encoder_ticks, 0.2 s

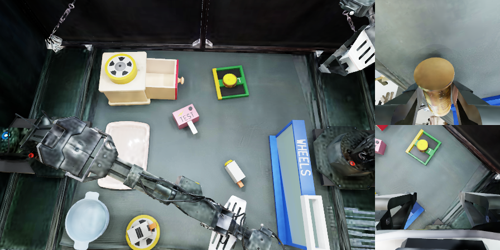R joints -48 -39 23 1 80 -1, 168 -302 304, 31 29 -90, 70 -72 0, 64. L joints -21 42 -22 -1 42 3, -233 -107 37, -19 -42 -89, 91 -42 0, 32. Camera -201 28 784, 36 2 -93, 4 -100 -1
1499,1606,2315,2063,2955,2038,64,1804,2529,1793,2032,2529,2088,32

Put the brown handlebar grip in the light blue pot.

1499,1606,2315,2063,2955,2038,64,1790,2443,1871,2036,2558,2094,0
